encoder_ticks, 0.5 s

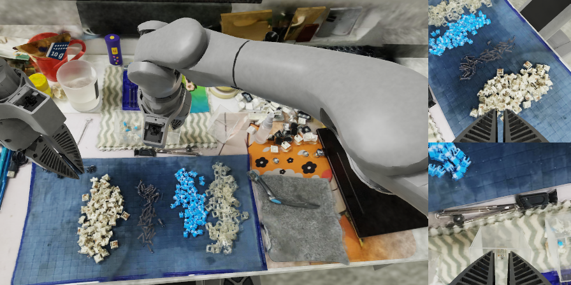R joints 10 -2 -123 -55 -5 17 57, 635 -3 53, 28 -8 -96, 26 97 0, 16. L joints -25 36 145 -65 -49 -31 -69, 493 183 121, -25 -35 -90, -82 58 0, 8. Camera 179 27 764, 48 -16 -86, -12 -99 12
2156,2029,645,1422,1997,2240,2701,16,1769,2454,3700,1304,1485,1690,1266,8

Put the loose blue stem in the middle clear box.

2155,2032,646,1428,1999,2240,2704,17,1769,2454,3700,1304,1485,1690,1266,7
